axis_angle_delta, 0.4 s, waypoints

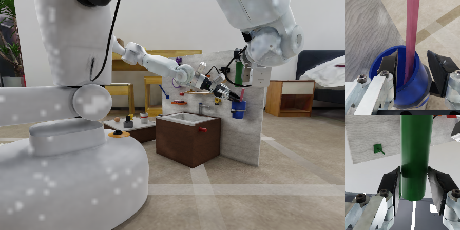R 430 -377 522, 71 70 0, -70 71 0, 28. L 614 -265 352, 55 -72 -42, -83 -40 -39, 32. Camera -212 -768 448, 62 76 -18, 77 -63 0

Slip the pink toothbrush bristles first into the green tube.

right position: 0.0 0.0 0.0; rotation: -0.19 -0.65 -0.74 0.1; gripper: 1.3
left position: 0.3 -0.1 0.0; rotation: -0.66 -0.41 0.62 0.7; gripper: 0.0
